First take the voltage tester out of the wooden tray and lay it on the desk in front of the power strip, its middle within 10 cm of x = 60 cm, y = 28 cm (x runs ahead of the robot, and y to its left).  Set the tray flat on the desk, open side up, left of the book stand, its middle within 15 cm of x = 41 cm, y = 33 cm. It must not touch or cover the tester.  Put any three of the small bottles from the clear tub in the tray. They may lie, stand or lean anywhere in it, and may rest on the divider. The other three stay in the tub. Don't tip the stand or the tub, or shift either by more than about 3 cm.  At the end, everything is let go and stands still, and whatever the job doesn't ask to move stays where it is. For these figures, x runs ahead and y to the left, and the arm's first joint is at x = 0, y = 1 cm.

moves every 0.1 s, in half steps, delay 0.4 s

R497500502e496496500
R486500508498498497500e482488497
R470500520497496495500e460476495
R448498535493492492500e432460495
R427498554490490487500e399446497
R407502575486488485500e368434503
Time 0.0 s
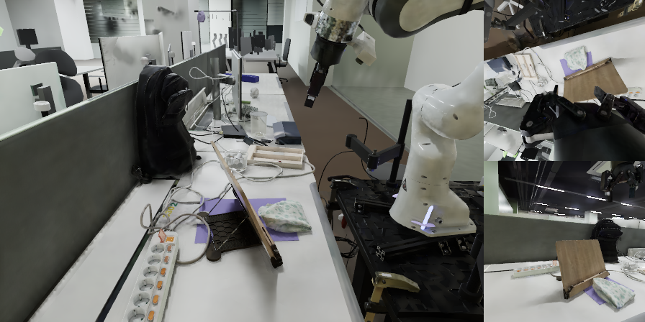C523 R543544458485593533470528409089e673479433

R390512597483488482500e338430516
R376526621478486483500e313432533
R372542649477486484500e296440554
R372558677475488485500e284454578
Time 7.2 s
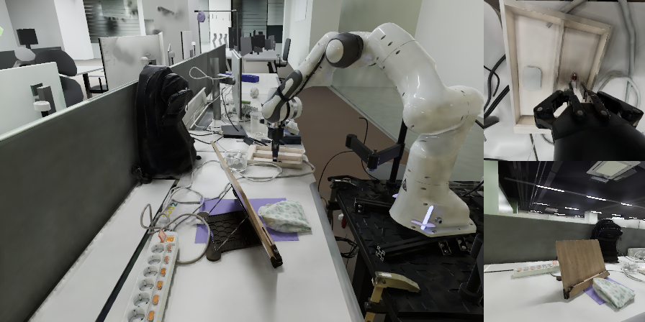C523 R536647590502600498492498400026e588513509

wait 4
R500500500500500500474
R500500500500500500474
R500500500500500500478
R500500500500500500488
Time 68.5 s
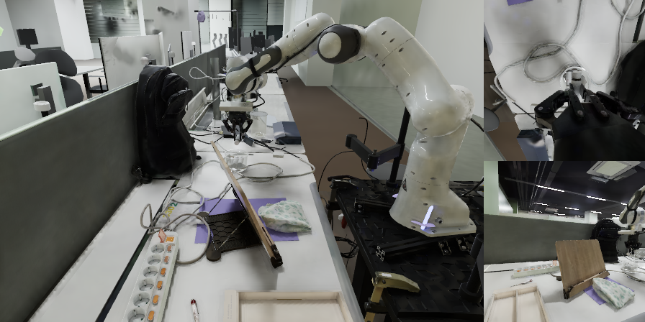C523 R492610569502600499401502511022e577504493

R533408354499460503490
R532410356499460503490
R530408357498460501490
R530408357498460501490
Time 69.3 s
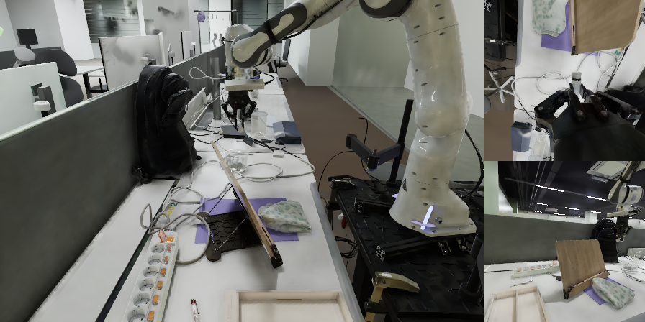C523 R495582526503600498402503479022e592477470

R520406359495460503490
R518422372495464503490
R516440384493468504490
R514454397493470504490
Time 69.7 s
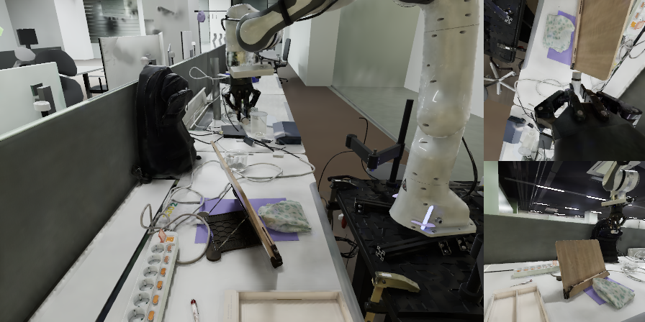C523 R498570508505600499407504464022e601470461

R509470423492476502490
R509484423492478502490
R509496416492478502490
R514504404492476502490
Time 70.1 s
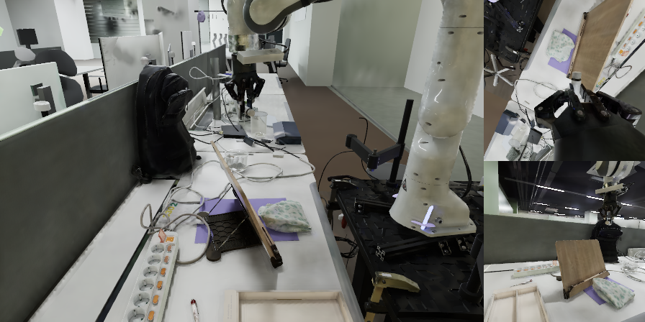C523 R501558490506600501413505450022e609467452

R511502415493478504490
R512506414493476504490
R512512414494476506490
R514518409492474507490
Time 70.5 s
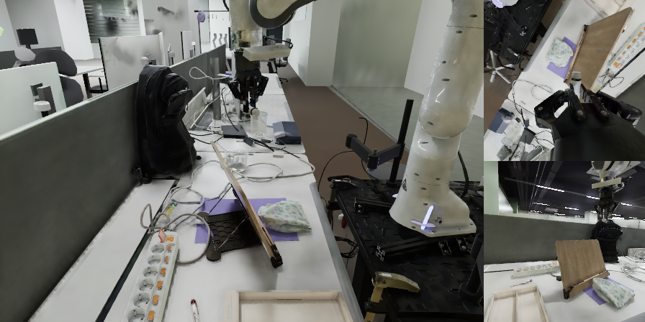C523 R504557479507600500418506443022e614465448

R506518423492478507490
R506522423493478508490
R508526422493478508490
R510530413492476507490
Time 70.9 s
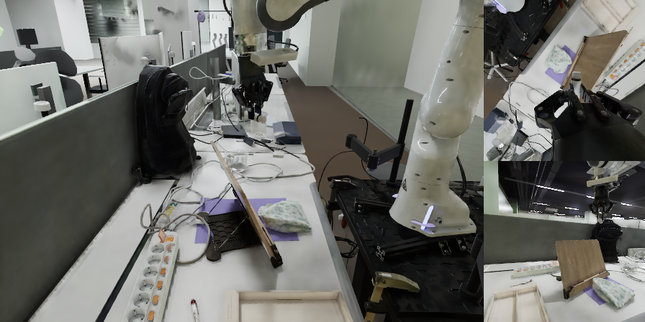C523 R508559467509600500423507436022e618465444

R505524425494478506490
R506526423495478507490
R505530421493478508490
R508536414492476507490
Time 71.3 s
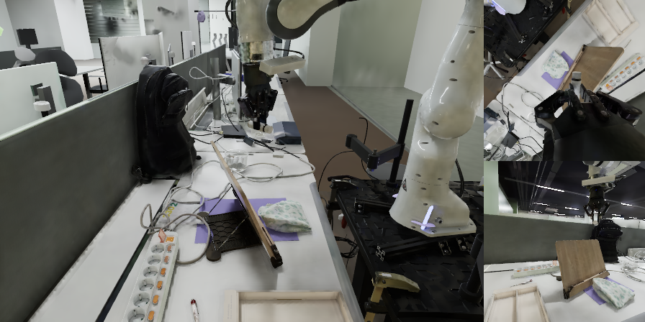C523 R511563456509600500429506430022e621465442

R506528427492478507490
R505528425492478507490
R506530423492478507490
R508534414492476507490
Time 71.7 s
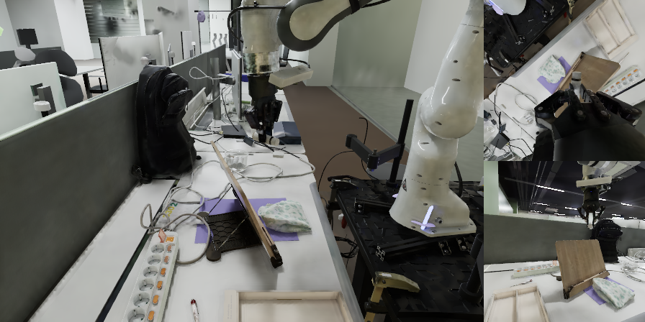C523 R514569445509600501435507424022e623464440

R504528424492478507490
R505528421492478507490
R505530418492478507490
R507534413491476505490
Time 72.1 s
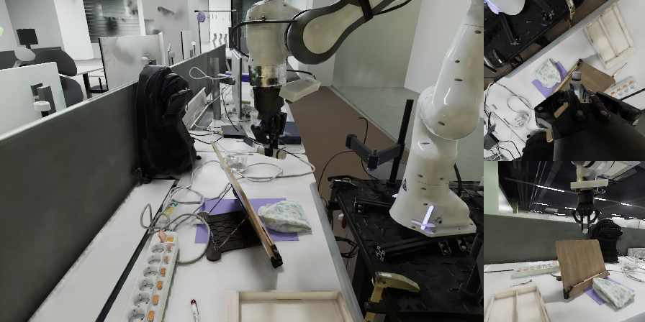C523 R518575435510600501442507419022e624465438

R504530424491480505490
R502532420491478505490
R502536416489478504490
R503542406489476504490
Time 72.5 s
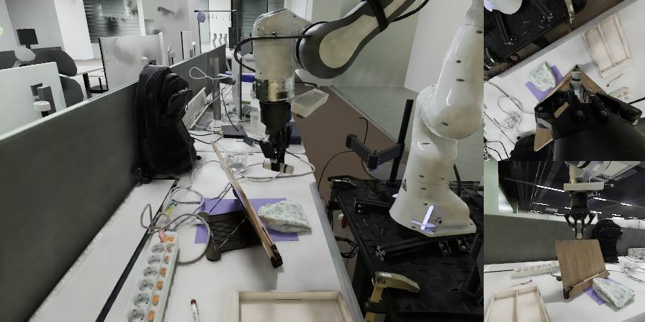C523 R522581424509600502450507413022e625465437

R500536417489480502490
R501536414489480502490
R501538411489480502490
R503542401489478502490
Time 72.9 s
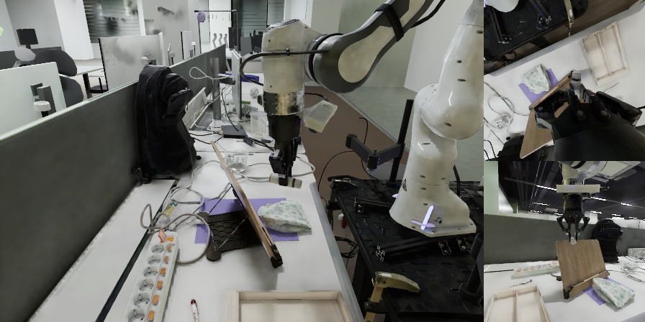C523 R526586414509600503458506409022e624465436

R501536414490482503490
R501538411492482502490
R501538411492482502490
R502542404492480502490
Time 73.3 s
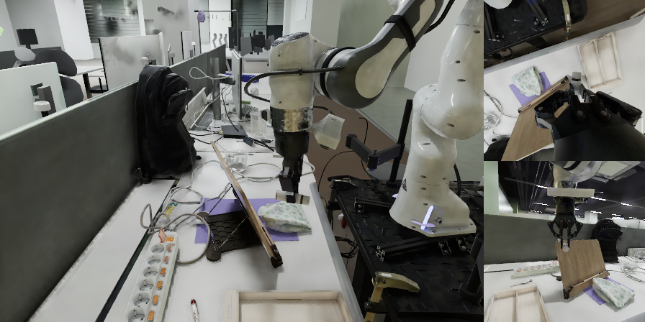C523 R529591406509600502466505406022e622465436

R500536417494484501490
R500538412494484501490
R498540409494484501490
R499542399492482502490
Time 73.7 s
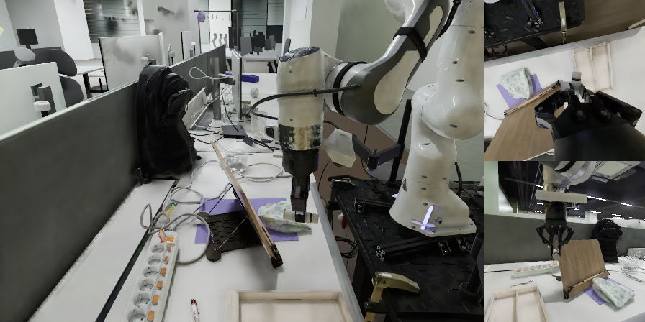C523 R532597395509600502475504403022e617466435

R496534405491484501490
R496536403491484501490
R495540401491484501490
R499546394491482501490
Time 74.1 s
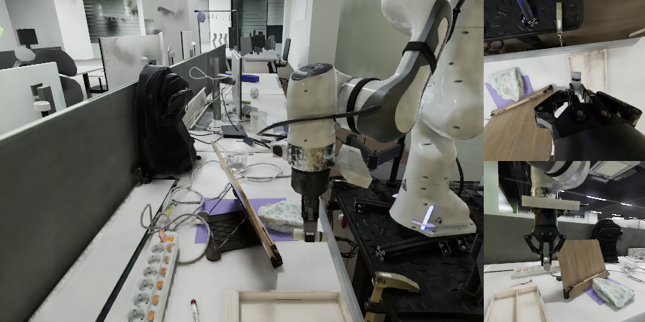C523 R536604386509600503483505401022e611467435

R497540404490486499490
R497546404490488499490
R496552405490490499490
R495560401490492499490
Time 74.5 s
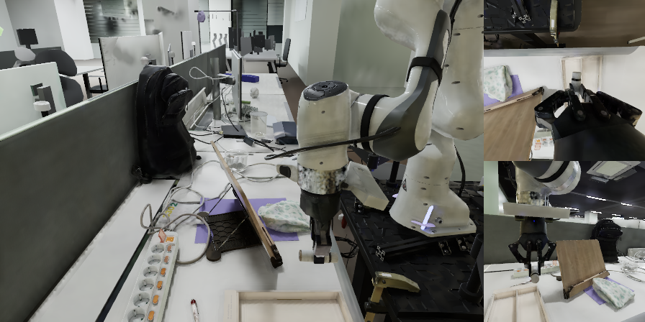C523 R539610377509600504492505400022e604469434

R493554412492494498490
R489566425492498498490
R484578437492500498490
R482588446493500500490
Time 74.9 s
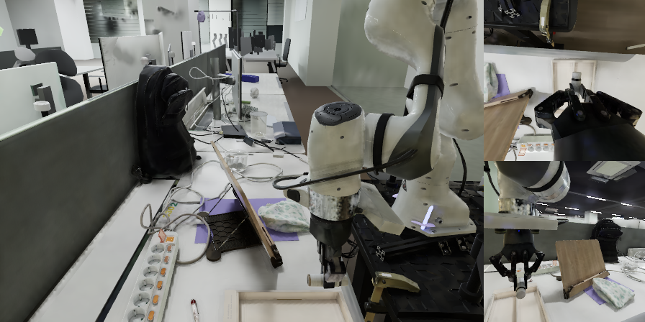C523 R542617367508600504500504400022e595473432

R483576452493502500490
R481572456493502500490
R480562461493502500490
R477554465492502502490
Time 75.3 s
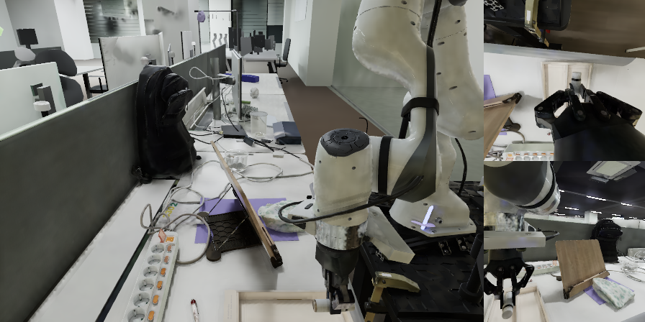C523 R544628360509600504502504400022e585480428

R478546466492502502490
R479540468492502502490
R479532468494502501490
R479528468494502501490
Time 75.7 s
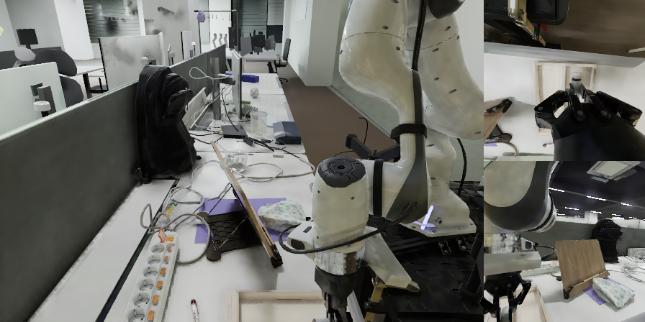C523 R545638359510599504502503400022e578486425

R479524468494502501490
R479524468494502501490
R480524470494500501490
R480520470493500504490
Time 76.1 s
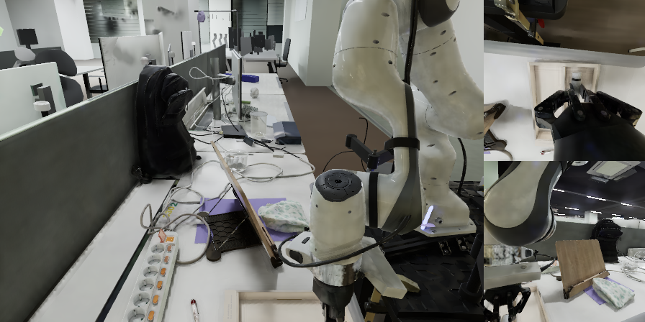C523 R545642359510599503502503400022e575489423

R481516472493502504490
R481510472495502503490
R483506471494502501490
R481504472494502501490
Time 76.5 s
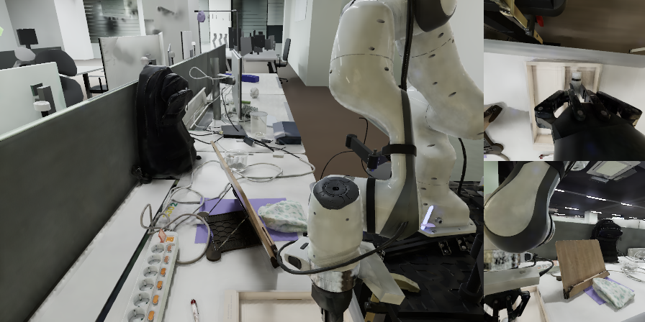C523 R544645359511599503502503400022e573491422

R482502473494502501490
R486504476
R492504482
R498504489
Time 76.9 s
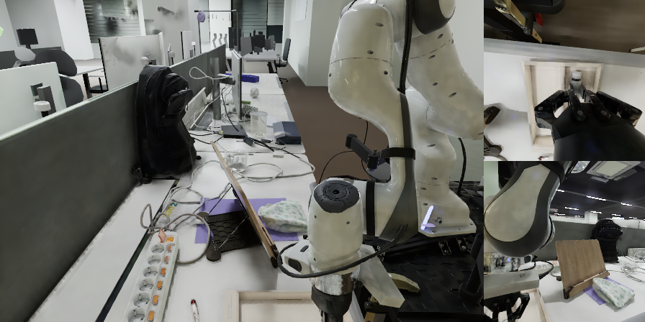C523 R544646358510599503502503400022e573492422

R500502496
hold
hold
hold
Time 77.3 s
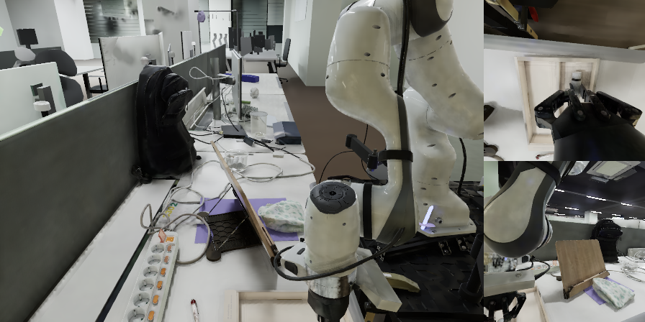C523 R542647355510600501502500400022e572493421

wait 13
R501494502500500500514
R501492502500500500513
R504448502500500500513
R502406503501502502505
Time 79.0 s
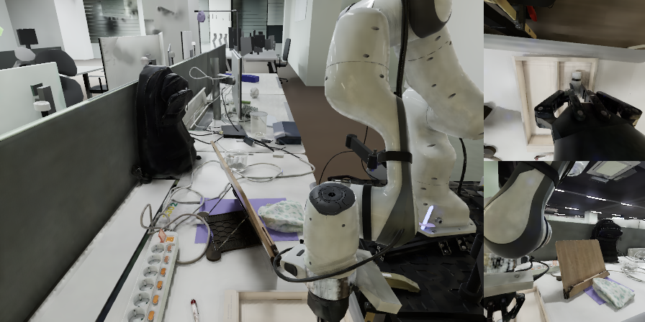C523 R542647355510600500501500400022e571493421

R498370520503508501500
R495346540505514501500
R487352577505518501500
R482364608507520500500
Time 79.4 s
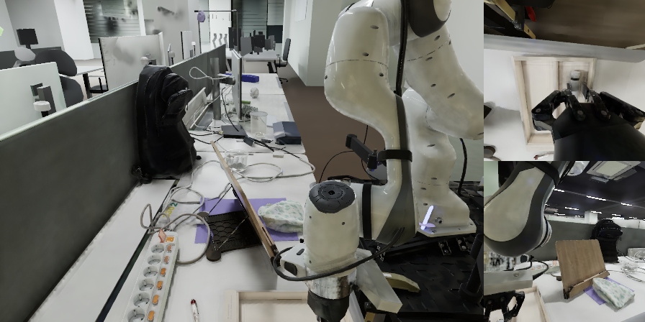C523 R542645353510600499501499400035e572492423

R477384631507520500500
R474396642507520500500
R473402641505520501500
R474404638505520501500
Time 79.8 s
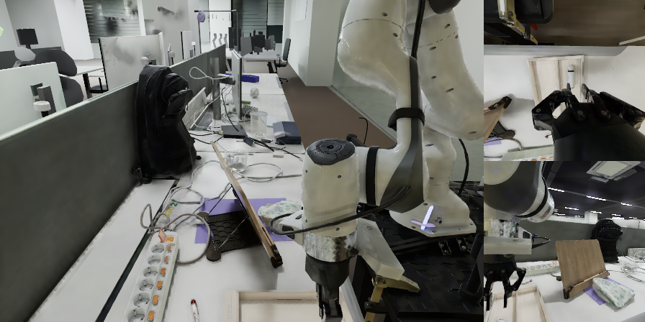C523 R539625356509600497491498400034e582481429

R475402632504520502500
R476402630503520501500
R475402628503520501500
R472402627501520502500
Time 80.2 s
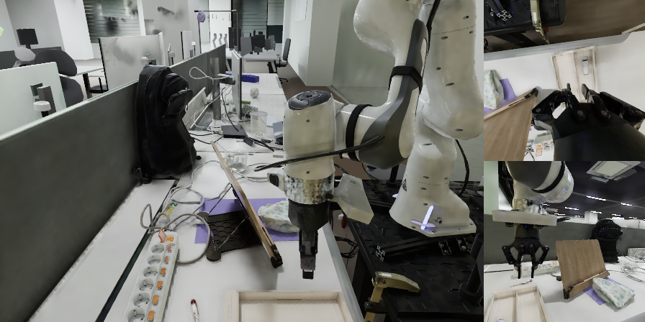C523 R532611375509600498478500402034e597471436

R470402624501520502500
R471402621498522501500
R471402617498522501500
R468402611497520499500
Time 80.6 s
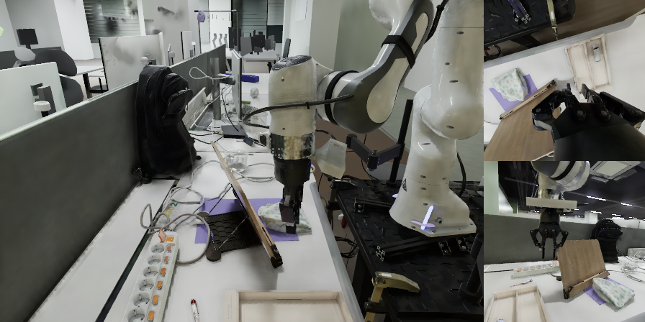C523 R526598394508600499466502406034e611467436

R464400609496520500500
R463400607495520499500
R460402607495520499500
R459402608495520499500
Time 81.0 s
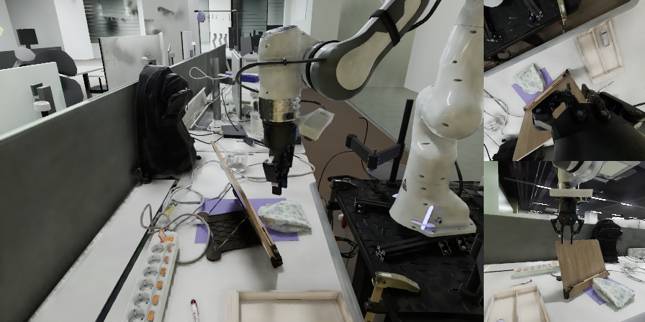C523 R521586415506600501453504412034e621465436

R457404609496518500500
R456404611497518499500
R455404614499518498500
R454404615499518498500
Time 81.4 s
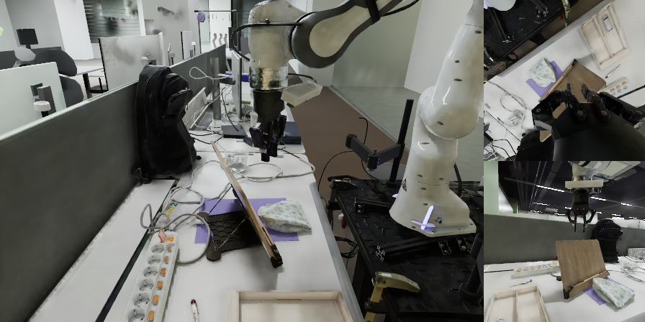C523 R515573433506600500441503419034e624465437

R449408615498518497500
R447412616498520497500
R457440581497514495500
R468466544495508496500
